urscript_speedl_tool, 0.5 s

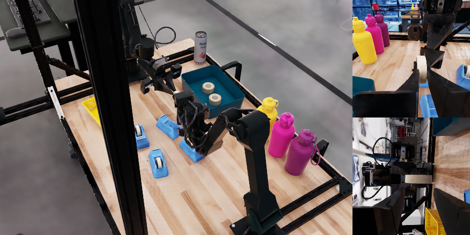R 6 823 911, -30 10 95, 7 99 -9, 34. L -15 819 969, 60 23 -76, -78 0 -62, 11. Camera 981, 0 70 71, 100 0 0

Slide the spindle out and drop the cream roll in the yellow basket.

speedl(in_tool([-0.007, 0.006, 0.054, 0.00, 0.00, 0.00]), a=5) # right
rq_move(146) # right
speedl(in_tool([0.000, -0.001, 0.000, 0.00, 0.00, 0.00]), a=5) # left
rq_move(254) # left
